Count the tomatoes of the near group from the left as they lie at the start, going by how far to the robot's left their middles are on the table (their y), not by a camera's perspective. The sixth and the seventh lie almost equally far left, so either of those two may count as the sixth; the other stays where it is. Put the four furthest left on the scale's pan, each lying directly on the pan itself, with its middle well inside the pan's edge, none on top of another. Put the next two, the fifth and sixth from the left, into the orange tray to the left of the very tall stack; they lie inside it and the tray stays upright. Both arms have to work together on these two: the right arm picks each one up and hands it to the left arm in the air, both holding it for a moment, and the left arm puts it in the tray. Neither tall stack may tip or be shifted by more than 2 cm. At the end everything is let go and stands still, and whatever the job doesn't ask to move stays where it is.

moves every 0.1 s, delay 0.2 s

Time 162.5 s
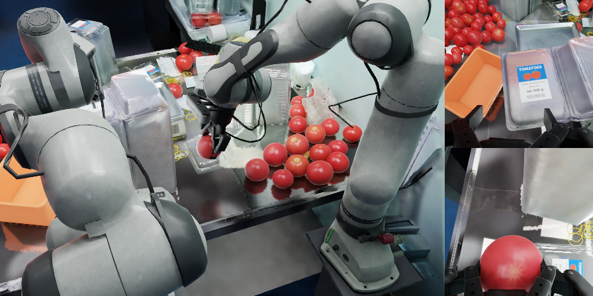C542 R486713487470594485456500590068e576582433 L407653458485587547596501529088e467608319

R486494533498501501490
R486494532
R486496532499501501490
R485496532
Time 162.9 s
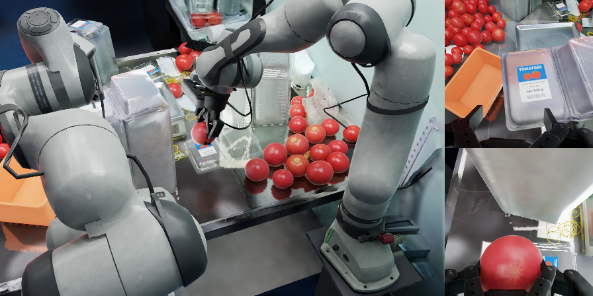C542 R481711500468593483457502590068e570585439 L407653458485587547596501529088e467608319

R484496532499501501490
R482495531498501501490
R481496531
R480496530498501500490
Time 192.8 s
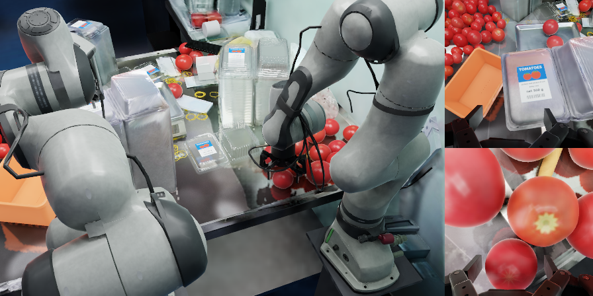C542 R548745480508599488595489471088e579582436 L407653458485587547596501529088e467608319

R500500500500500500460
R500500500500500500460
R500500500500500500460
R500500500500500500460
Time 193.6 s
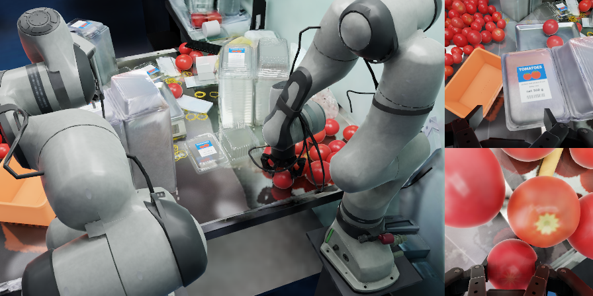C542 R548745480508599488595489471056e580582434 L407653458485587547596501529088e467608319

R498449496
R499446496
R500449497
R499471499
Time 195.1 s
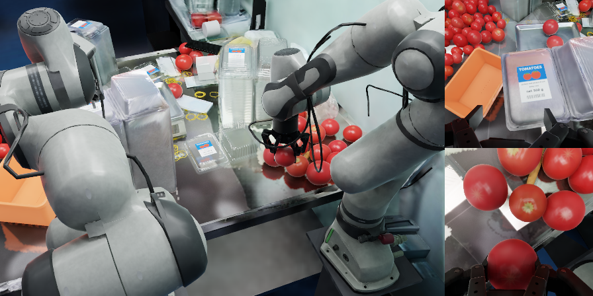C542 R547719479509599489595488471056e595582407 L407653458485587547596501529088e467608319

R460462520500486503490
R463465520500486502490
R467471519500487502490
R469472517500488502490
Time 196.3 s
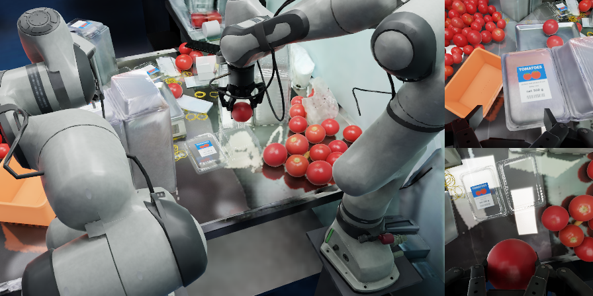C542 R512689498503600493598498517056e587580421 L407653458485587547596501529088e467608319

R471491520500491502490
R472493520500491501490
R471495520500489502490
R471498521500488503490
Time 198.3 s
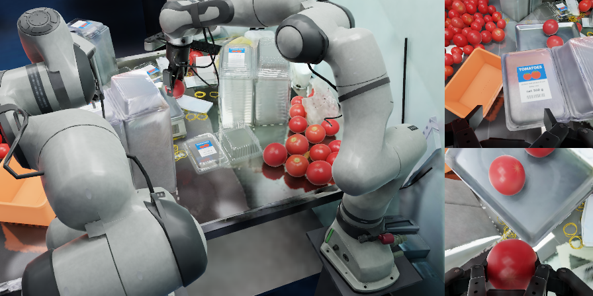C542 R455699541484598485534519592056e551610471 L407653458485587547596501529088e467608319

R480523517499488504490
R484525513500491503490
R491515507500496501490
R493514502
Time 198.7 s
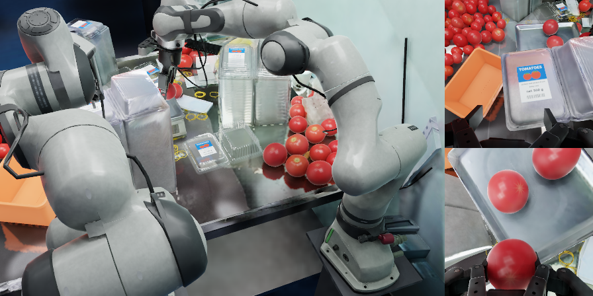C542 R448707547482597481517522596056e546622478 L407653458485587547596501529088e467608319

R495514501
R495519502
R496515503
R498509502
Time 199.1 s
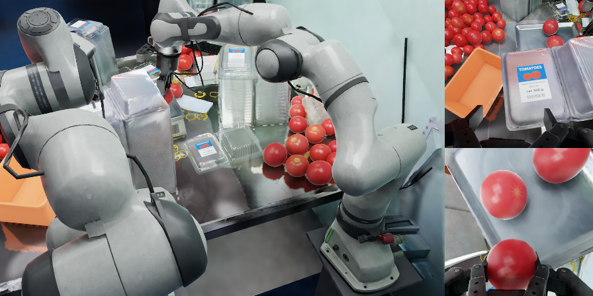C542 R445714548482597481515522596056e543629480 L407653458485587547596501529088e467608319

R499507501
R499510500
R499511501
R499508501
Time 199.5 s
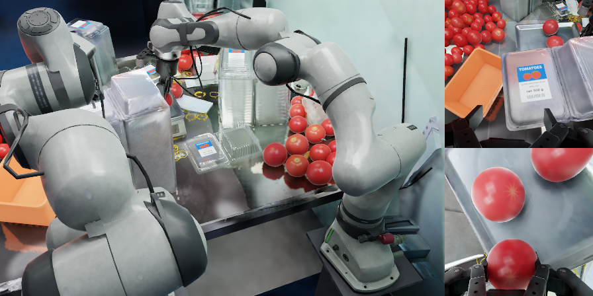C542 R445717548482597481515522596056e542631480 L407653458485587547596501529088e467608319

R499507501
R499508500
R499507500
R500504501501500500532
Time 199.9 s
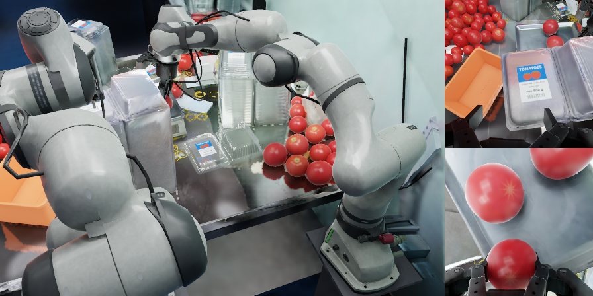C542 R445720548482597481515522596056e542632481 L407653458485587547596501529088e467608319

R500501502501500500532
R500501501500500500532
R500501500500500500524
R500502500500500500515
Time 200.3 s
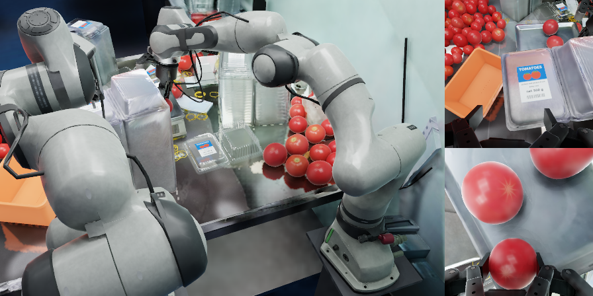C542 R444721548482597481515522597068e542632481 L407653458485587547596501529088e467608319

R500502500500500500507
R500502500
R500502500
R500502500
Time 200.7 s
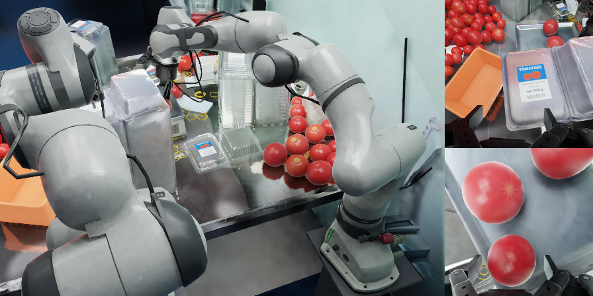C542 R444721548483597481514522597088e542632481 L407653458485587547596501529088e467608319

R500502500
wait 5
R503483503
R505466505
R514449498501500499500
R519447488501499498500
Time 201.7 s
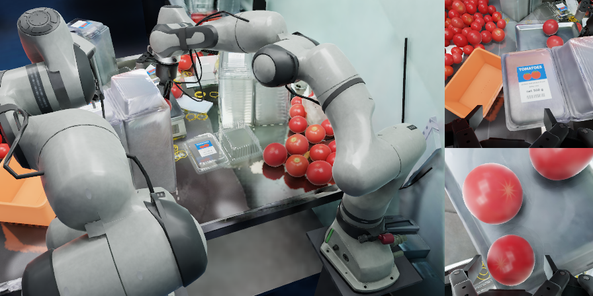C542 R445718549482597481515521597088e543631480 L407653458485587547596501529088e467608319

R524458476502498497500
R526466471503497497500
R526477473503497497500
R524481477503498498500
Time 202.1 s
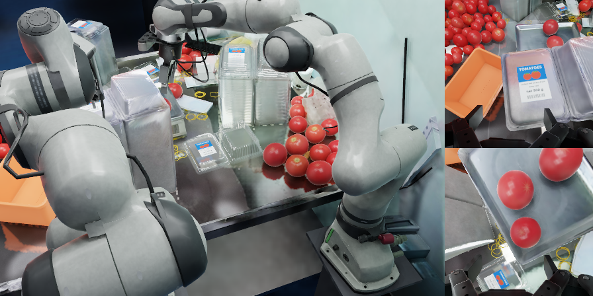C542 R452697544485598484513518597088e548616475 L407653458485587547596501529088e467608319

R524485481502498498500
R526487481502498498500
R527487480502498498500
R528489480503498498500
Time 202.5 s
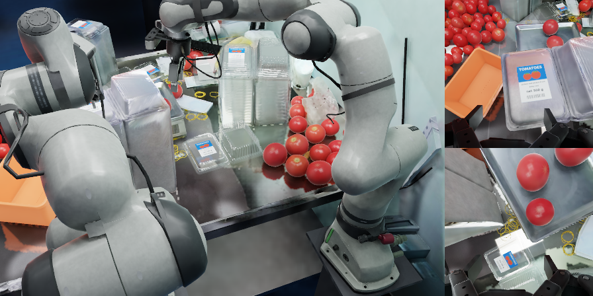C542 R462689535489599487511514598088e556601465 L407653458485587547596501529088e467608319

R530493481503498498500
R531496481503498498500
R531498483
R531500484
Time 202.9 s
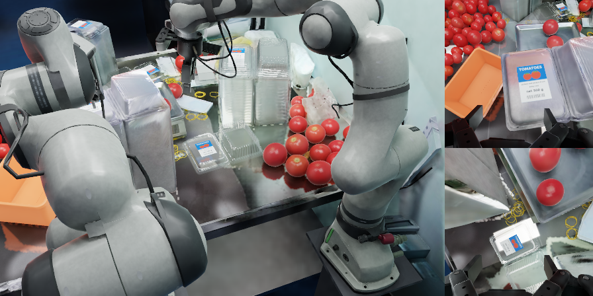C542 R473685527493599490508510599088e564592455 L407653458485587547596501529088e467608319

R532504485501499500500
R532506486
R531509486502500500500
R531510488501500500500
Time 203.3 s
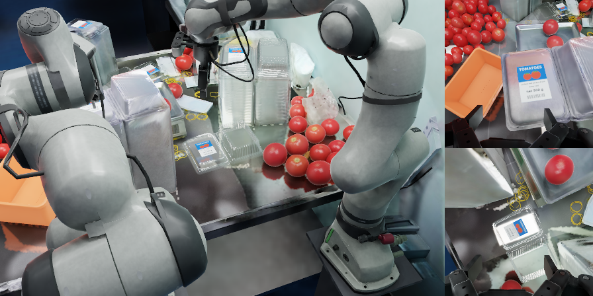C542 R486686521495600492507508599088e571586445 L407653458485587547596501529088e467608319

R532513489501499499500
R531514490
R530515492501500500500
R530516492502500500500
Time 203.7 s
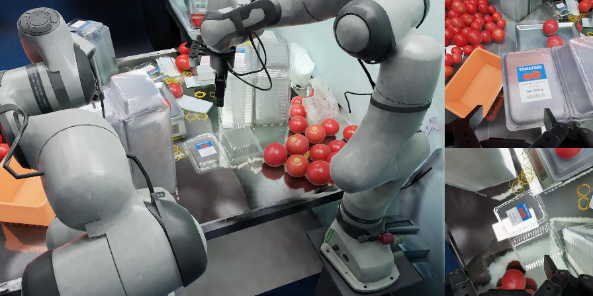C542 R500691516496600494506507600088e577583436 L407653458485587547596501529088e467608319

R529517493
R528518493501499500500
R529519495501499499500
R528519495
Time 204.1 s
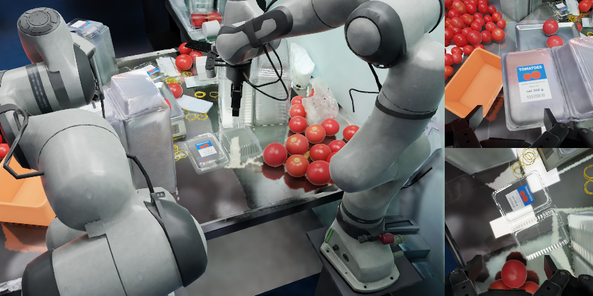C542 R512698513497600495506505600088e581581431 L407653458485587547596501529088e467608319

R528519494502499499500
R529519495
R529519495
R529519495502500500500
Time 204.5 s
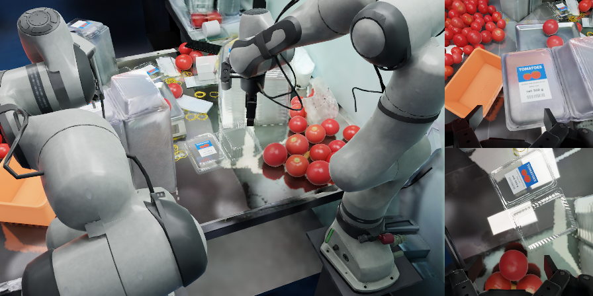C542 R524707511498600497505503600088e583581428 L407653458485587547596501529088e467608319

R528519495
R528519494502499499500
R517511497
R513510499
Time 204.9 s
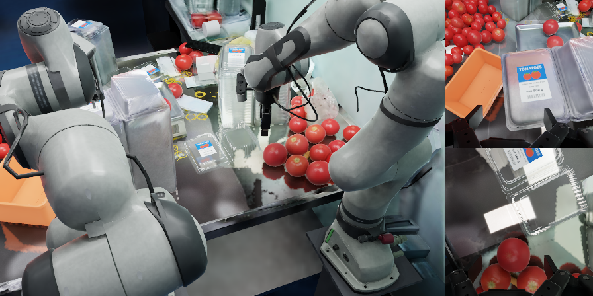C542 R534714509499600499505501600088e585580426 L407653458485587547596501529088e467608319

R512510498
R516514498501500499500
R512511499
R505508499
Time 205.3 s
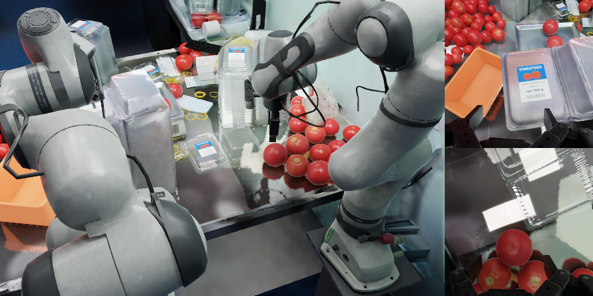C542 R541719508500600500504500600088e585580427 L407653458485587547596501529088e467608319

R504508500
R504509500
R504508500
R503507500
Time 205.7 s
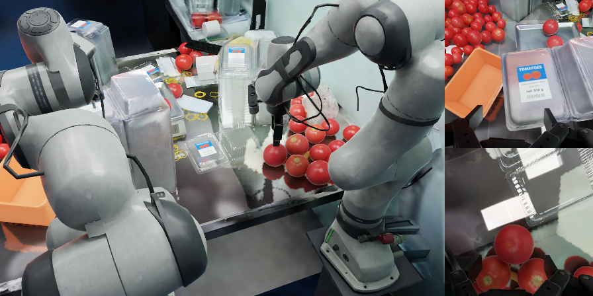C542 R542722507500600500504500600088e585581428 L407653458485587547596501529088e467608319

R503506500
R504507500
R503504501
R502502501
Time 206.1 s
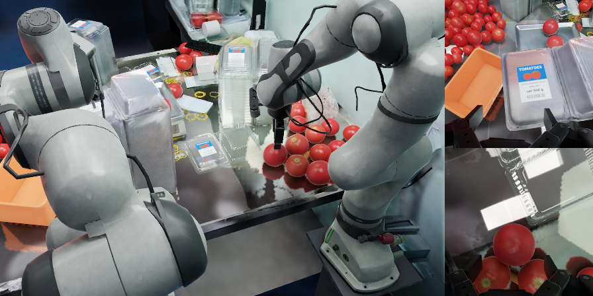C542 R544725507500600500504500600088e584581430 L407653458485587547596501529088e467608319

hold
hold
R499509499
R499519498
R498525498
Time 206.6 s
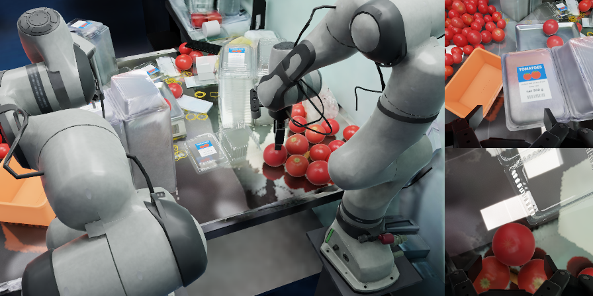C542 R544726507500600500504500600088e583581432 L407653458485587547596501529088e467608319

R498524499
R499521500
R500521500
R500520501
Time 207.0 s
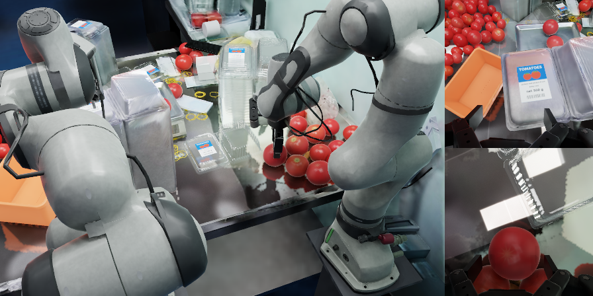C542 R543736506500600500504500600088e580583440 L407653458485587547596501529088e467608319

R500517501
R500512502
R501509501
R501504501
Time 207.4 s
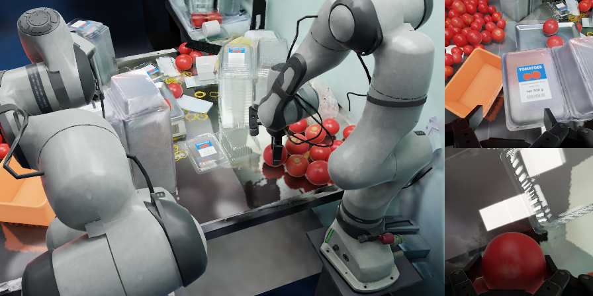C542 R543743506500600500504500600088e578585447 L407653458485587547596501529088e467608319

hold
R500499501500500500460
R500499500500500500460
R500499500500500500460
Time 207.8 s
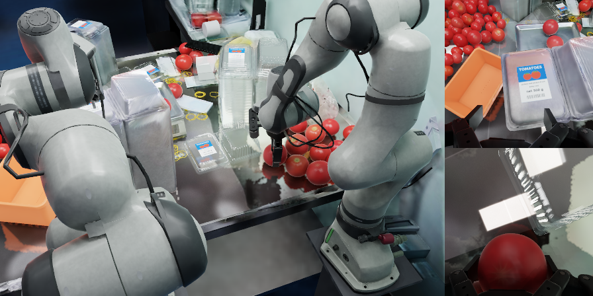C542 R544745507500600500504500600085e577586449 L407653458485587547596501529088e467608319

R500499499500500500460
R500501499500500500460
R500501499500500500460
R499490499500500500460
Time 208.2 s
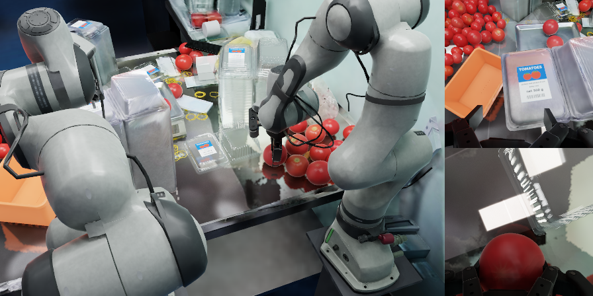C542 R543744507500600500504500600071e577585448 L407653458485587547596501529088e467608319

R498480499
R497460499
R497448498
R499445497
